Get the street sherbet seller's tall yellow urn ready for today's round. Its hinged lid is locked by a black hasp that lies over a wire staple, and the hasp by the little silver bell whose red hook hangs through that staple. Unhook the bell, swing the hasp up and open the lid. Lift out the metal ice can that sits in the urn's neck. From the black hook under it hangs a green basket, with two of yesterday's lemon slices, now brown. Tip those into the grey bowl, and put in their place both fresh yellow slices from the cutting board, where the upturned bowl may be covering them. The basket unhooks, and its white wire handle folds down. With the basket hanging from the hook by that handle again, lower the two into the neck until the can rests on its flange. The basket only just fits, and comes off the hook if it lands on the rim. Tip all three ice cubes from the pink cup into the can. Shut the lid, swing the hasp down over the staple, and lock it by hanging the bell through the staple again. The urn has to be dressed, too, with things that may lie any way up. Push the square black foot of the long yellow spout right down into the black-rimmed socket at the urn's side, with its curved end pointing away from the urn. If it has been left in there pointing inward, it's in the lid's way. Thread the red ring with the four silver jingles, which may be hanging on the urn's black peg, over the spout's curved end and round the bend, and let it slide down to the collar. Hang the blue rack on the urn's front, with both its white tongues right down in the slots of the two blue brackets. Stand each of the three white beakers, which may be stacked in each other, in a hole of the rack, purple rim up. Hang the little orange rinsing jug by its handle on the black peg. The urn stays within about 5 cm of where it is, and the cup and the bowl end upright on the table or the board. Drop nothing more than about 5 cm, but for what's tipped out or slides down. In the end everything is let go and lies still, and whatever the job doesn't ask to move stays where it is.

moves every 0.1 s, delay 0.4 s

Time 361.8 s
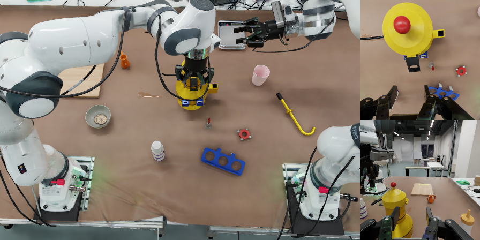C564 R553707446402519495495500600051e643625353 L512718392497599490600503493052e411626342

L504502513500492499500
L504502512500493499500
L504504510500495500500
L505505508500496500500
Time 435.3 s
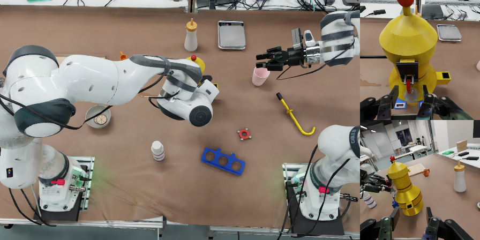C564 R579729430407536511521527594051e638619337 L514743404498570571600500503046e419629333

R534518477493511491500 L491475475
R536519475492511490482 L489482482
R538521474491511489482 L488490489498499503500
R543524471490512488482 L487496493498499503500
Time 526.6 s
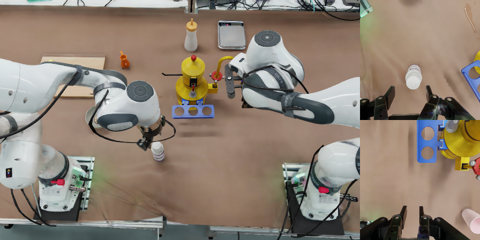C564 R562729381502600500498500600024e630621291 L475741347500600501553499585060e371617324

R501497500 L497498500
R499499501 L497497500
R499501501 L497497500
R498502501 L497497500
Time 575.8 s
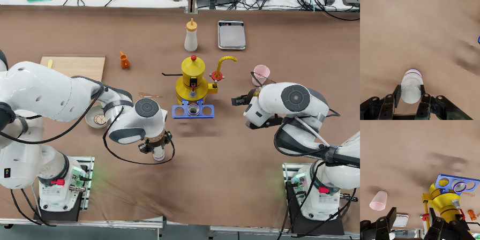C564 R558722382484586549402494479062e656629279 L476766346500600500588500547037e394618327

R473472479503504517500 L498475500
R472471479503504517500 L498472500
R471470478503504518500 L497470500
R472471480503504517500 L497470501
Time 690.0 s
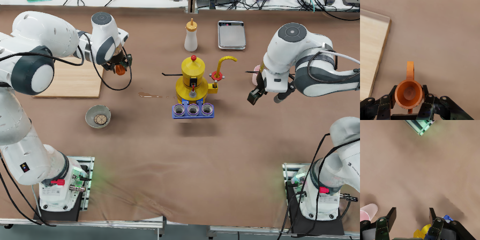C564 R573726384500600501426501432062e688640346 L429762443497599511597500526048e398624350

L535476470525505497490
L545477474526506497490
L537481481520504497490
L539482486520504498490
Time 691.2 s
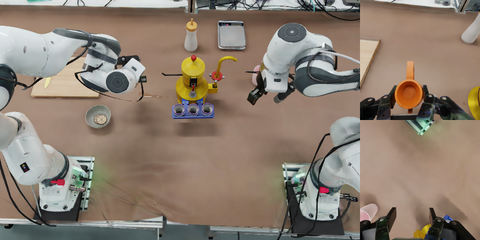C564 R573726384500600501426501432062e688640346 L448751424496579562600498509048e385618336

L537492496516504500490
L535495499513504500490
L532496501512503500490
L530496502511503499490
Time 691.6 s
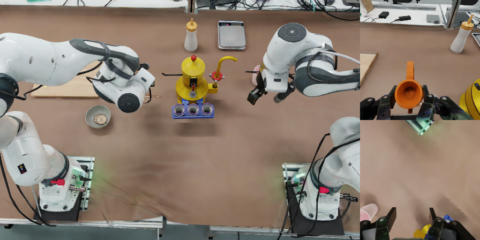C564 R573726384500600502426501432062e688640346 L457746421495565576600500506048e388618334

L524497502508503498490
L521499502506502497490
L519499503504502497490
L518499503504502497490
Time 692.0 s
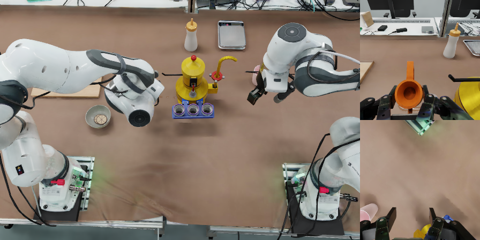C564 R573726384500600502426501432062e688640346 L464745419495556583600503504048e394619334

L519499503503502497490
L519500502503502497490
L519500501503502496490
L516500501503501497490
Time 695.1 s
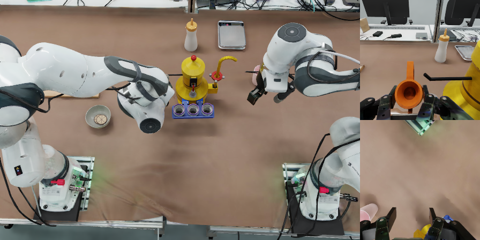C564 R573726384500600501426501432062e688640346 L474745420498550587600500502048e402622335

L515509502
L516508501
L517509500
L516510499
L516510498
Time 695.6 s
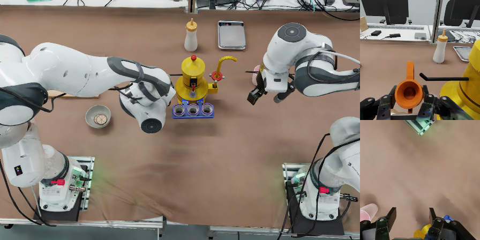C564 R573726384500600501426501432062e688640346 L477746420499549587600498502048e404622336

L515510498
L511509497
L509508497
L508507497
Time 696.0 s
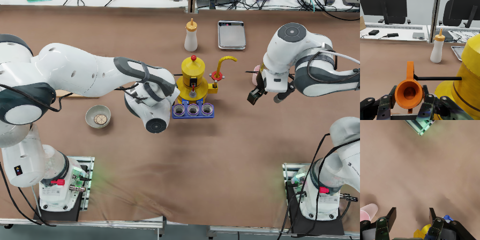C564 R573726384500600501426501432062e688640346 L481747421500549587600497502048e408624338

L508505497
L508506497
L506508497
L505509497497498500490
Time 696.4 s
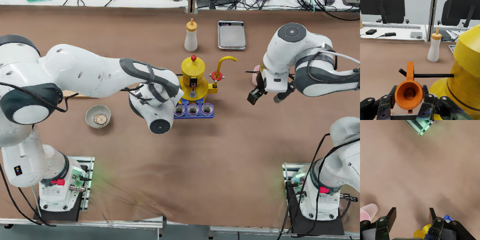C564 R573726384500600501426501432062e688640346 L485749421501549587600497501048e411626338

L502508497497498500490
L501506496497498500490
L499505496497498500490
L498505496497498500490
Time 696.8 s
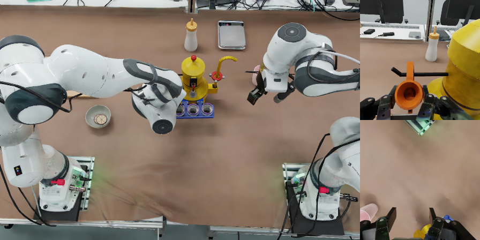C564 R573726384500600501426501432062e688640346 L487750421502549587600497500048e413627339

L498505496497498500490
L498505496497498500490
L498505496497498500490
L498505496497498500490
L498505496498498501490
L499504497
L499504499
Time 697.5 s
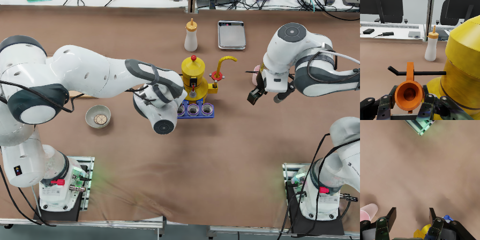C564 R573726384500600501426501432062e688640346 L488751422502549587600497500048e414627339

L499503500
L499502500
L499502500
R500500500500500500522 L499502500499500501519
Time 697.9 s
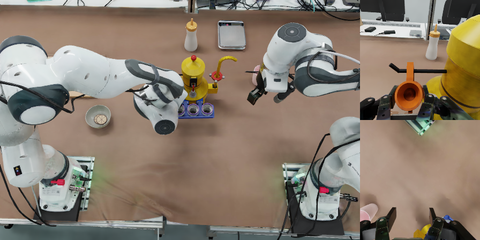C564 R573726384500600501426501432062e688640346 L488751421500550586600496502048e414627339

R500500500500500500522 L499502500499500501519
R500500500500500500522 L499502500499500501519
R500500500500500500510 L499502500499500501512
hold
hold
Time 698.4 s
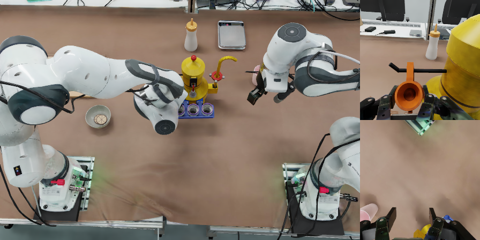C564 R573726384500600501426501432068e688640346 L488751420500550586600496502051e414627339

hold
hold
hold
hold
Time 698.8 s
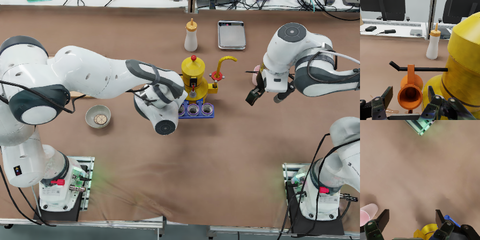C564 R573726384500600501426501432084e688640346 L488752420500551586600496503067e414627339

hold
hold
hold
hold
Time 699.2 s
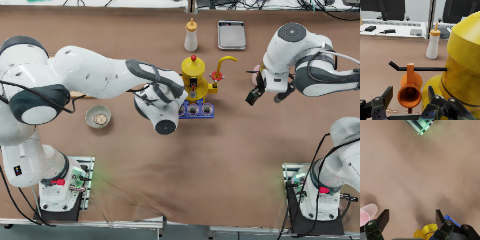C564 R573726384500600501426501432084e688640346 L488752420500551586600496502067e414627339

hold
L499492488
L500484475
L500482473
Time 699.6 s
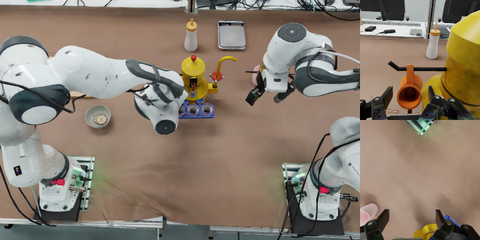C564 R573726384500600501426501432084e688640346 L488752420500551586600497502067e414627339

L499473465
L494468460
L491471465
L484465467503501501509
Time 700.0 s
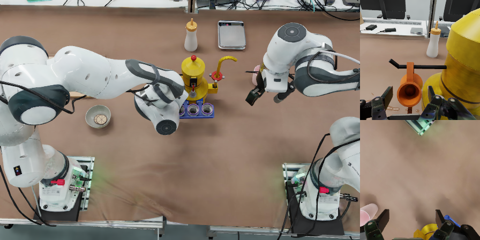C564 R573726384500600501426501432084e688640346 L489752418499553585600497503067e414627339

L479462471503500501509
L476461473503500501508
L479468480
L479471482503500500509
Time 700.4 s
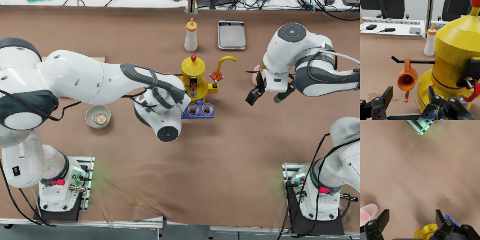C564 R573726384500600501426501432084e688640346 L491746409500553585600497502067e409624335

L480475484502500500510
L481477485502500500509
L482478486
L483480487
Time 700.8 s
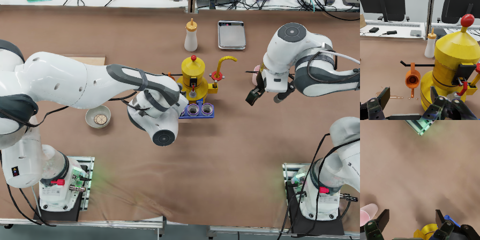C564 R573726384500600501426501432084e688640346 L488738403500553585600497502076e402621331

L484482488
L485483488
L486483489
Re501503504 L486483489503500501500
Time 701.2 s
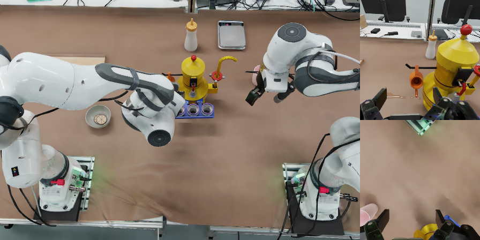C564 R573726384500600501426501432084e688640346 L485734401500553585600496502085e396619328

Re501503504 L487485490503500501500
L488488491
L489490493
L489492494
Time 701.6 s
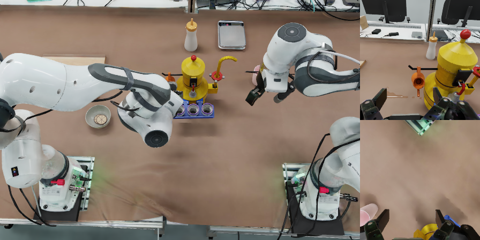C564 R573726384500600501426501432084e688640346 L484731399501553585600497502085e393618327

L489492494
L490492494
L490492494
L490491494
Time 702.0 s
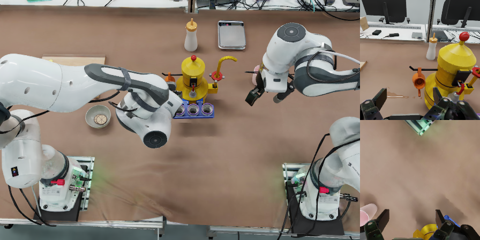C564 R573726384500600501426501432084e687640347 L483730399501553585600497501085e391618326

L490491494
L490491494
L490492494
L490492494
L492492495
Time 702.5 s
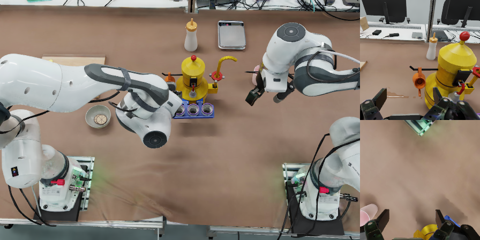C564 R573726384500600501426501432084e687640347 L483730399501553585600497501085e391618326

L493493496
L494494497
L494495497
L494495496
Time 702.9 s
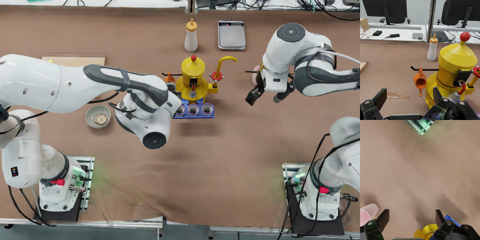C564 R573726385501600502426502433084e687640347 L482729398500552585600497501085e390618326

L494495496
L494495497
L494495497
L494495497
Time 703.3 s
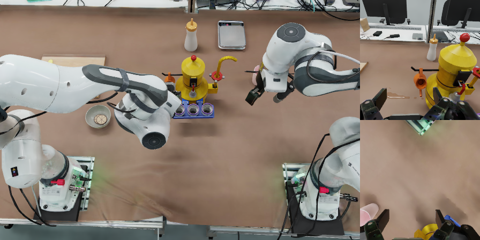C564 R573726385500600502426502432084e687640347 L482729398500552585600497501085e390618326

L494495497
L494495497
L495496496
L497496497
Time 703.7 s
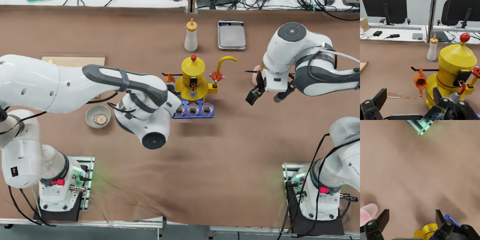C564 R573725385500600501426501432084e688641347 L482729398500552585600497501085e390618326

L498498498
hold
hold
hold
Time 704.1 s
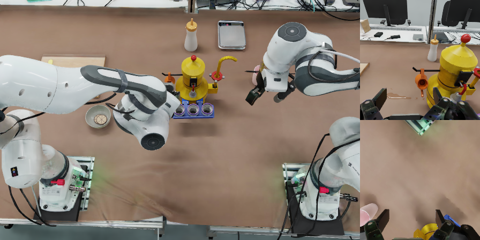C564 R573725385500600501426501432084e688641347 L481728398500551586600498501085e389617326

hold
hold
hold
hold
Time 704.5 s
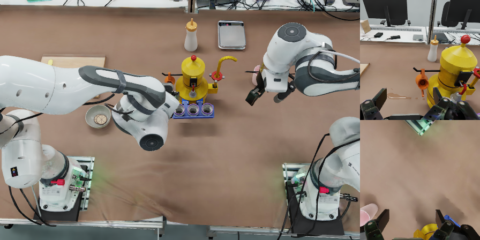C564 R573726384500600501426501432084e688641347 L480728397500551586600497501085e388617325

hold
hold
hold
hold
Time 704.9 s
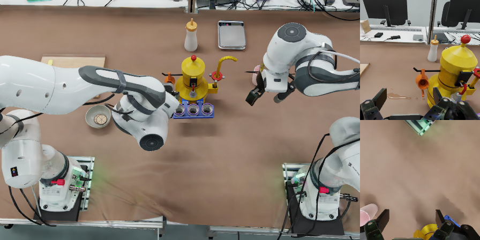C564 R573726384500600501426501432084e688641347 L480728397500551586600498501085e388617325

hold
hold
hold
hold
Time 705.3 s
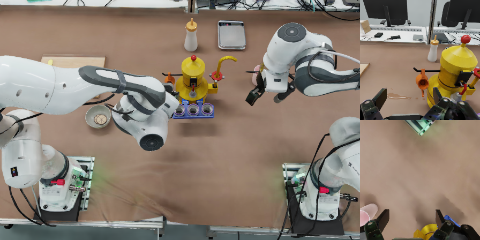C564 R573726384500600501426501432084e688641347 L480728397500551586600498501085e388617325

done
